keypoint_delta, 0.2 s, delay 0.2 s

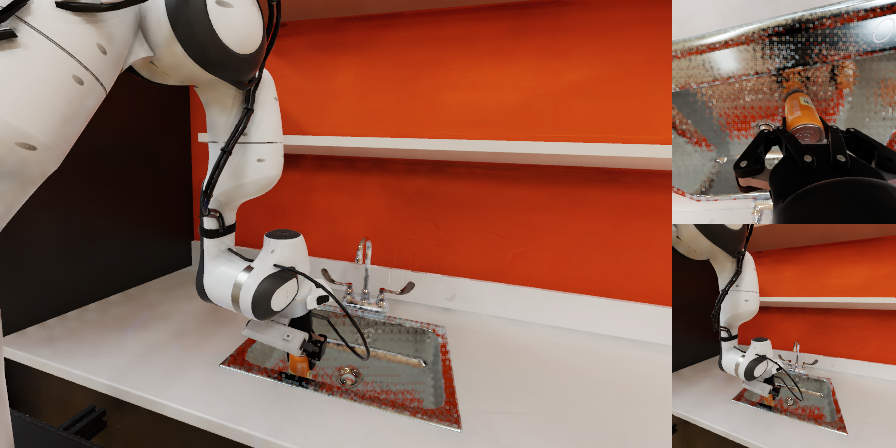R -59 452 631, 10 97 23, -91 0 43, 57. Camera 414, 1 17 98, 100 -6 0

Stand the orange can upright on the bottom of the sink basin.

R501510505466498519539499485
